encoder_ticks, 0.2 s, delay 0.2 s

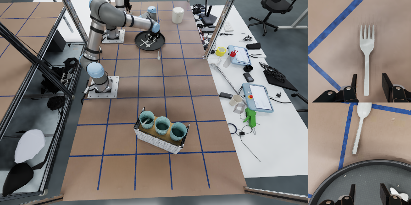R joints 129 -55 83 -121 -96 -243, 482 150 93, 9 -5 -99, -98 -20 -8, 40. L joints -2 -106 -121 -43 90 40, 150 854 51, 0 0 -100, 74 -67 0, 40. Camera 427 -1104 1022, 2 48 -88, 100 -4 0
3517,1426,2994,667,956,-716,40,2024,845,674,1558,3068,2501,40

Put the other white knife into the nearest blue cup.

3630,1469,2968,676,1016,-869,40,2024,845,674,1558,3068,2501,40
